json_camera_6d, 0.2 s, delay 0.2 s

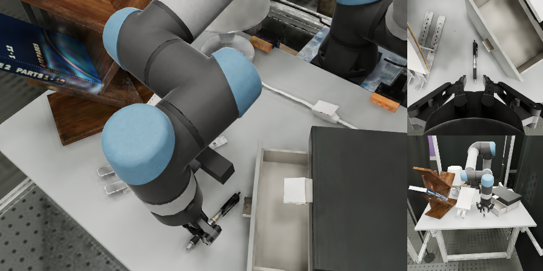R -17 145 665, 18 49 85, 74 50 -45, 44. Camera 675, -7 -61 -79
{"arm": {"position": [-0.017, 0.145, 0.665], "rotation": [0.650, -0.709, 0.272, 0.738, 0.504, -0.449], "gripper": 0.044}}

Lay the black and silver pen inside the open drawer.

{"arm": {"position": [-0.016, 0.171, 0.695], "rotation": [0.649, -0.711, 0.270, 0.738, 0.502, -0.450], "gripper": 0.044}}
